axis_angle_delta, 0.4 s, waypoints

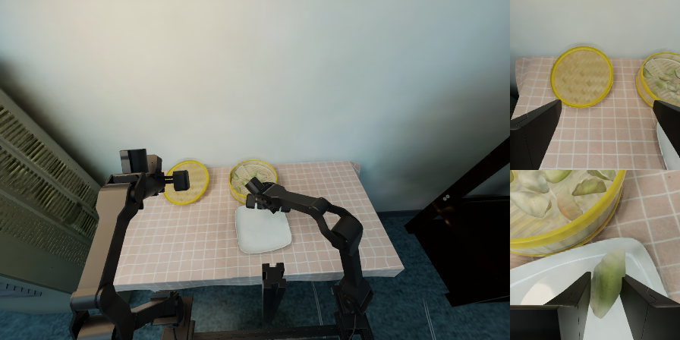R 386 -55 81, 48 -8 -87, -19 -98 -2, 21. L 349 300 345, 75 -1 -66, 0 -100 2, 85. Camera -94 16 855, 67 -2 -74, -6 -100 -3

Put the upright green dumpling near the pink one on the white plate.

right position: -6.2 -1.8 -3.6; rotation: 0.49 0.87 0.03 0.9; gripper: 1.6
left position: 0.0 0.0 0.0
